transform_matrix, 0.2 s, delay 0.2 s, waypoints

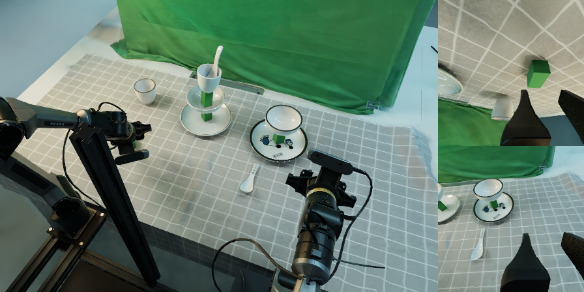R 231 -284 218, 81 4 -58, 1 -100 -6, 45. L 266 276 81, 48 30 -82, -58 81 -4, 44. Camera -255 -230 875, 58 23 -78, 38 -92 0
right matrix: 0.580 0.007 0.815 0.231 -0.045 -0.998 0.040 -0.284 0.814 -0.060 -0.578 0.218; gripper: 0.045
left matrix: -0.655 -0.582 0.482 0.266 -0.500 0.812 0.302 0.276 -0.567 -0.043 -0.823 0.081; gripper: 0.044

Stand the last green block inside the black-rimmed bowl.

right matrix: 0.581 0.011 0.814 0.232 -0.042 -0.998 0.044 -0.284 0.813 -0.060 -0.579 0.218; gripper: 0.046
left matrix: -0.657 -0.590 0.469 0.261 -0.491 0.807 0.328 0.281 -0.572 -0.015 -0.820 0.081
